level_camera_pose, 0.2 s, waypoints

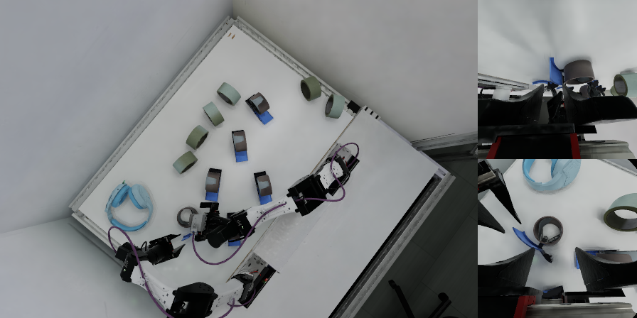R -151 1096 -161, -85 51 14, 15 -1 99, 92. L -237 1110 -261, 32 94 13, -36 0 93, 41. Camera 1184, 1 100 7, 100 -1 0
R462774210415551514515499599092 L441778185532594513464500593041

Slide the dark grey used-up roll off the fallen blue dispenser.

R458775207414550511513500599092 L441778185531594513463500593041
